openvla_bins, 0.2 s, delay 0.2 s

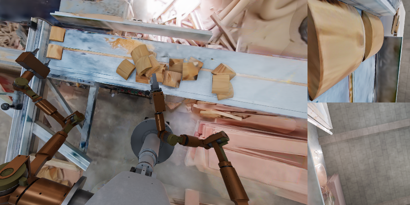R -3 -114 495, -16 -98 -10, 11 9 -99, 84. L -802 -338 760, -1 -87 49, 2 -49 -87, 82. Base. Head 12 46. Camera 762, -8 -2 -100

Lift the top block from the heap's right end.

128 128 128 128 128 128 254 126 130 118 128 127 128 244 128 128 128 128 128
